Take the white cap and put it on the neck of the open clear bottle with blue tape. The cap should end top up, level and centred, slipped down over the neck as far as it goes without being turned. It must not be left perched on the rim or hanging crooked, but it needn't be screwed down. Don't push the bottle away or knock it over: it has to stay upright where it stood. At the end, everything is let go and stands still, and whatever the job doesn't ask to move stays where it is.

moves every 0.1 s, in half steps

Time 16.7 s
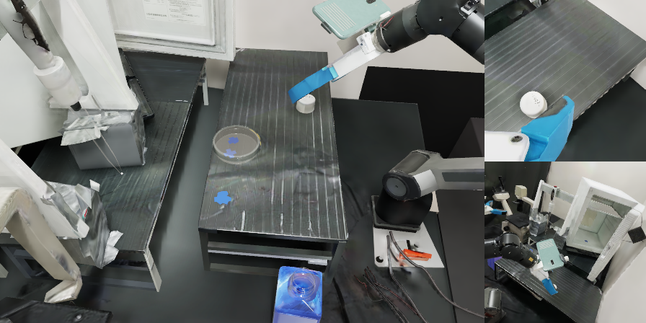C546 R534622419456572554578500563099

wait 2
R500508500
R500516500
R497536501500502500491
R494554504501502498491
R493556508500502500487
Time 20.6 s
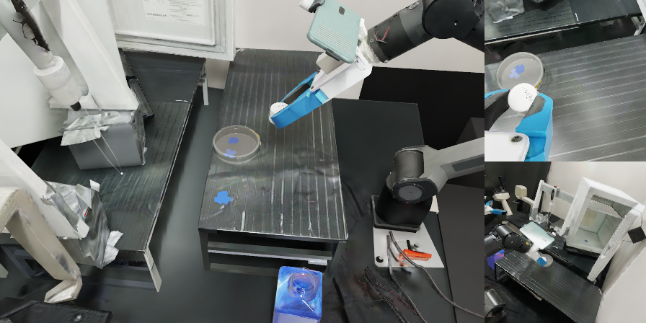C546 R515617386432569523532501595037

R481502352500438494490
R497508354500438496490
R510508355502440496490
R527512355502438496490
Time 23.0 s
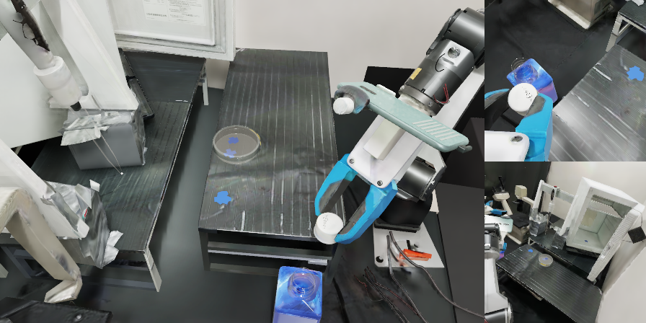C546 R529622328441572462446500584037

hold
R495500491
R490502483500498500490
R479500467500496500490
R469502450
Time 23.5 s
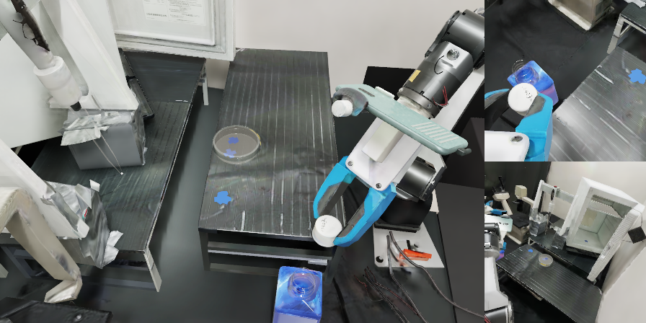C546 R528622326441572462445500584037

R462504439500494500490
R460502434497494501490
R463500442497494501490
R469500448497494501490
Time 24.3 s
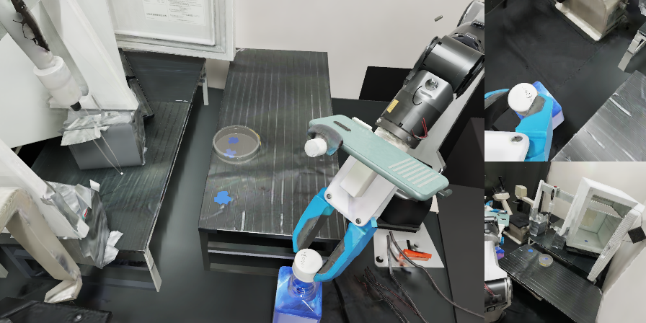C546 R520625314443572461443499582037

R497496486
R496496488
R496496490
R496496490
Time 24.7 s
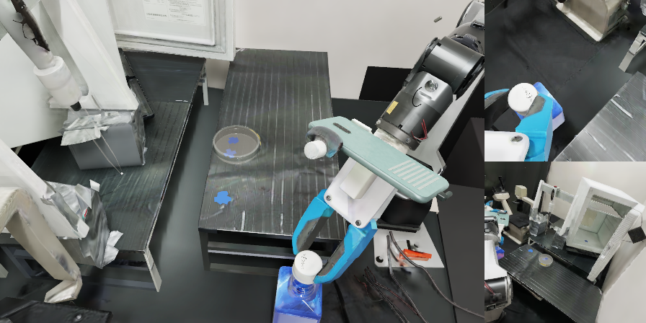C546 R520625314443573461442499582037

R497496490
R499496493
R500498496
hold
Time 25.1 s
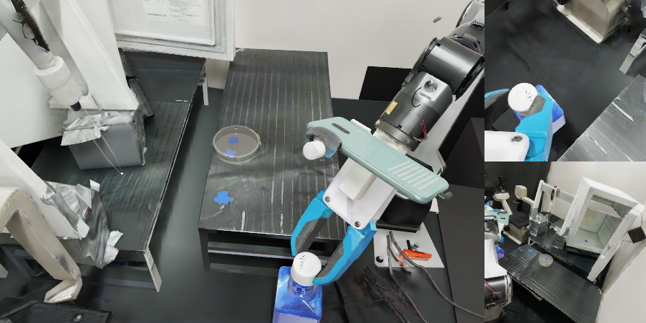C546 R519625313443572460442499582037

hold
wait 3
R500502500
R501506498
R501510498
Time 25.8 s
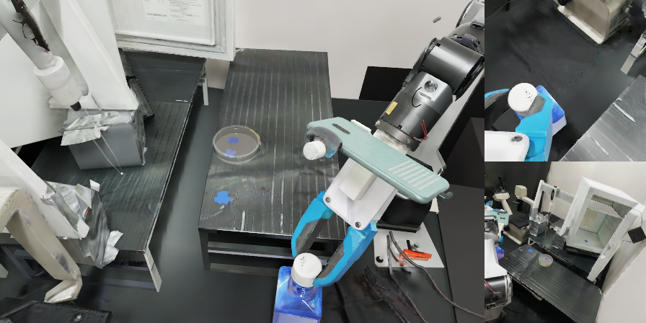C546 R519624312443572460442500581037

R502516501
R501522503
R502526505
R501526507
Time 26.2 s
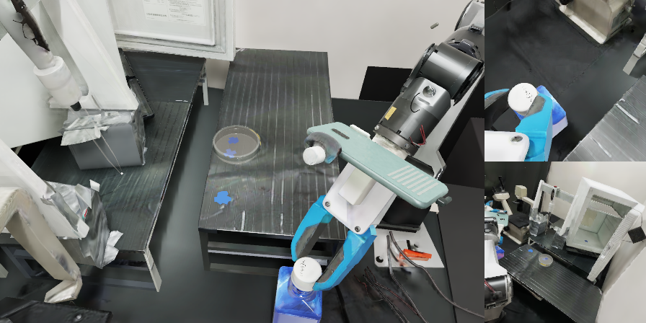C546 R519626311443572459442500581037

R501526507
R501530507
R500522504
R500514504
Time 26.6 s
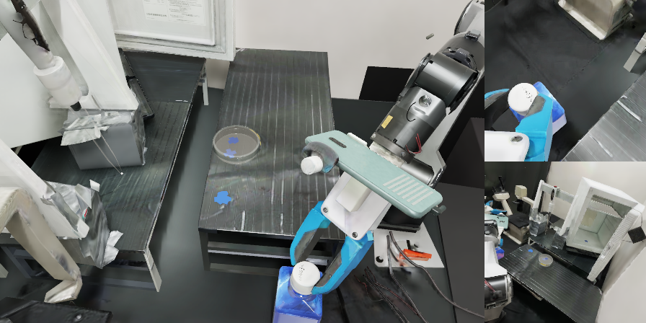C546 R520630312444572460442499581037

R500508504
R500506504
R500504504
R500504504
R500504504
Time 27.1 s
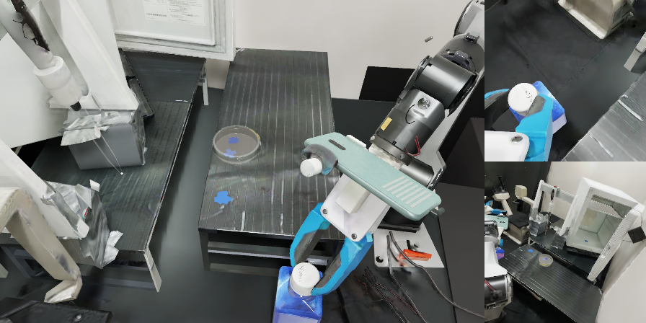C546 R519630312444572460442499581037

R500502504
hold
R503500503
hold
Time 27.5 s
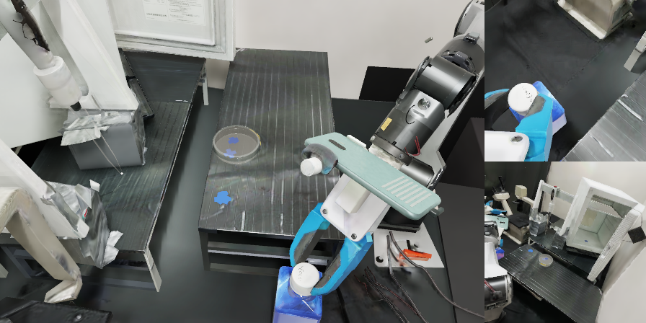C546 R519630312443572460442500581037

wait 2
R501502503
R501504503
R499508502
R498512499
R498510499500500500529
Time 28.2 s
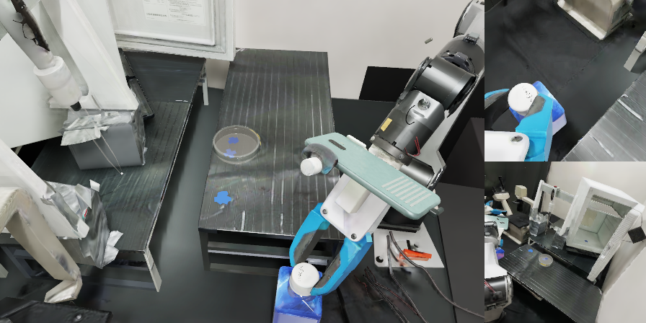C546 R519631312443572460442500582038

R500508500500500500529
R500508500502500501525
R497500497499500502505
R495496496
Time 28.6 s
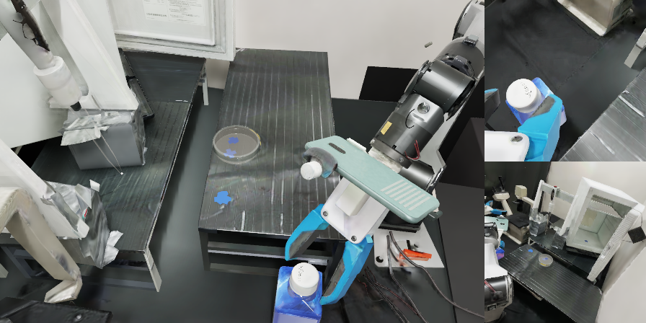C546 R520632312444573460442500582064

R495496496
R497496497
R502488501500498500505
R506480507500500500505
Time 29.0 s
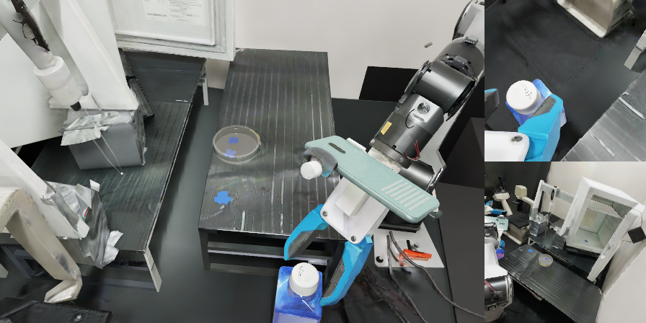C546 R520632312443572460442500582067

R521458522500500500518
R538438535500500500515
R547434548500500500520
R552442554501498498514
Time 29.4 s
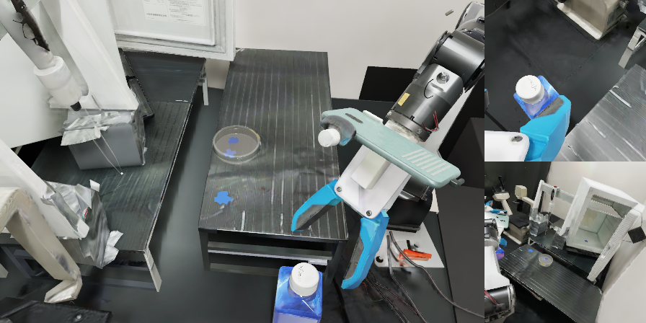C546 R524623317442571460443500582092

R541462547501498498512
R534476533502498496505
R522488515
R514494508
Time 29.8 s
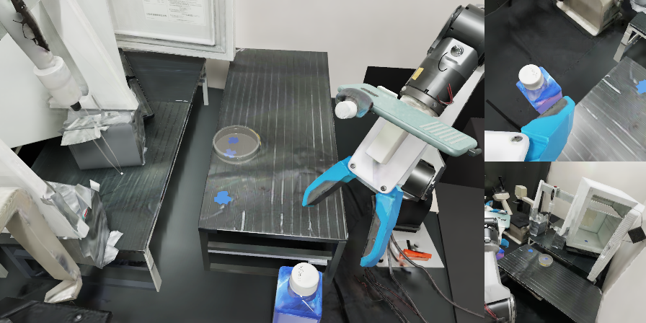C546 R529619322443572460442500582100

R507496503
R506496500
R507496499
R507496499
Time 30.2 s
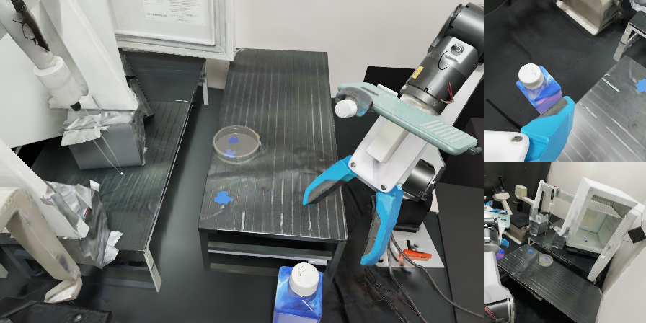C546 R529619323443572460442500582100

R505496498
R504498500
hold
hold
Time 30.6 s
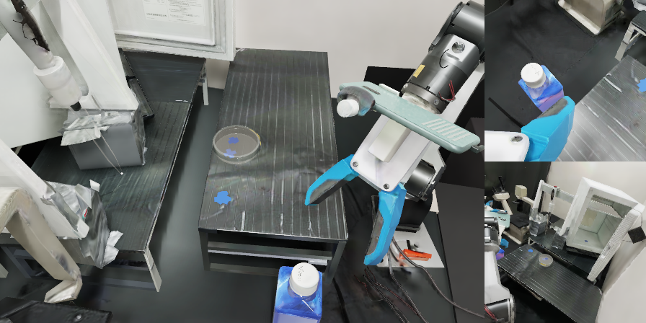C546 R530618323444572459442500581100

hold
hold
hold
hold
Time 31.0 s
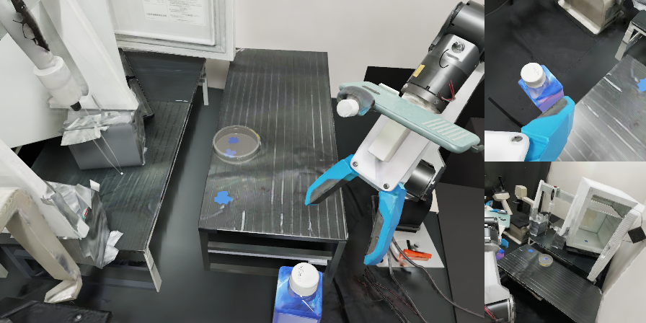C546 R530618323444572459442500581100

hold
hold
hold
hold
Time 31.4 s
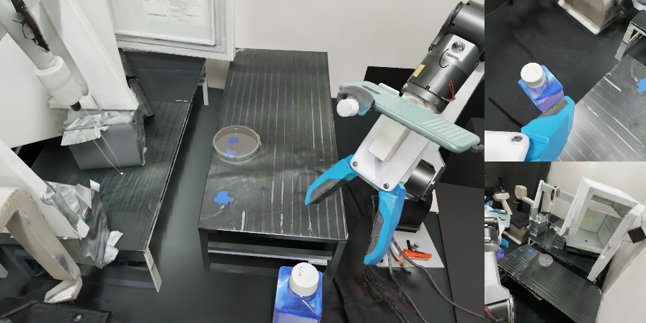C546 R530618323444572459442500581100

hold
hold
hold
hold
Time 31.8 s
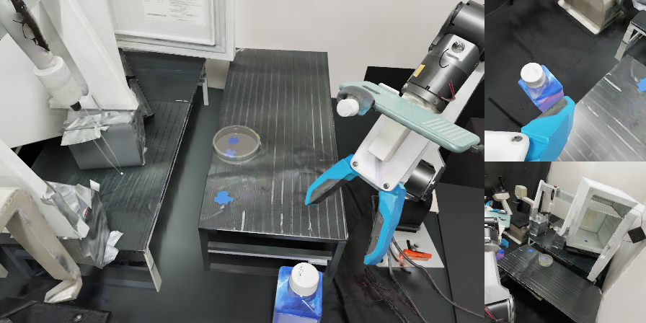C546 R530618323444572459442500581100

done
